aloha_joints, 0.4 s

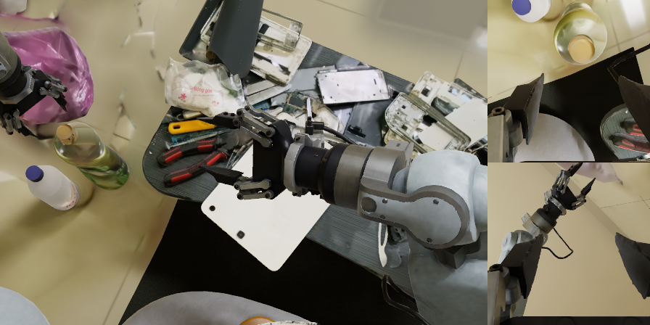R joints -33 75 2 126 166 19 77, 322 154 618, 5 92 -40, -74 -24 -63, 62. L joints 100 63 -3 -101 152 31 -12, 343 465 405, -3 -8 -100, 88 -48 1, 64. Camera 125 37 1235, 29 10 -95, 31 -95 0
[1.748, 1.092, -0.045, -1.767, 2.646, 0.534, -0.214, 0.69, -0.574, 1.312, 0.036, 2.193, 2.890, 0.334, 1.344, 0.67]

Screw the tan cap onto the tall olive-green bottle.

[1.701, 1.088, -0.030, -1.801, 2.658, 0.534, -0.235, 0.69, -0.574, 1.312, 0.036, 2.193, 2.890, 0.334, 1.344, 0.67]
